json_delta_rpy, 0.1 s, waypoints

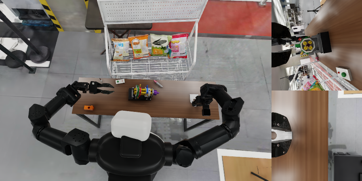R 378 -481 32, 0 1 -100, -2 100 1, 20. L 425 175 189, 9 -93 -36, 98 2 19, 23. Camera 4 -26 1327, 35 2 -94, 5 -100 -1

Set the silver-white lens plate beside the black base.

{"right": {"position": {"x": -0.1, "y": 2.2, "z": 1.5}, "rotation": {"roll": -0.4, "pitch": 0.1, "yaw": 0.0}, "grip": 0.00}, "left": {"position": {"x": 0.0, "y": 0.1, "z": -0.1}, "rotation": {"roll": 0.1, "pitch": 0.1, "yaw": 0.0}}}
